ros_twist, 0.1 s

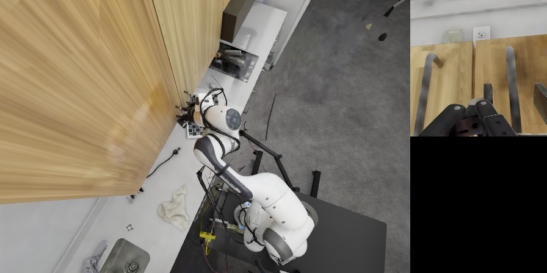R 543 -353 581, 69 -16 -70, 22 97 0, 44. Camera 317 -65 1337, 10 -28 -96, -94 -35 0

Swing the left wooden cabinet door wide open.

twist: {linear: {x: -0.003, y: 0.003, z: -0.002}, angular: {x: 0.00, y: 0.02, z: -0.04}}
gripper: {position: 0.004}
